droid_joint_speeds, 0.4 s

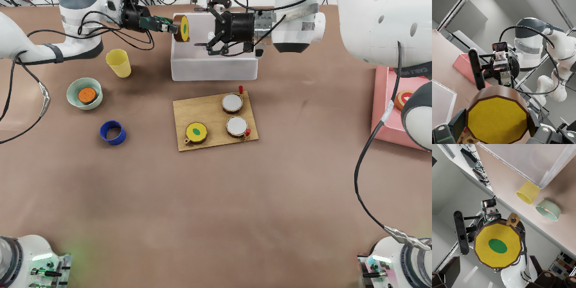R joints 33 40 -2 -89 113 127 7, 626 52 259, 16 97 -15, -77 3 -64, 84. L joints 16 72 -54 -67 -40 108 73, 638 96 241, -30 -95 -1, -72 22 66, 75. Camera 19 -15 867, 37 1 -93, 0 -100 0

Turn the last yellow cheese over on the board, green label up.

[0.11, 0.10, 0.00, 0.19, 0.03, 0.12, 0.06, 0.00, 0.00, 0.00, -0.01, 0.00, 0.00, 0.00, 0.00, 0.12]
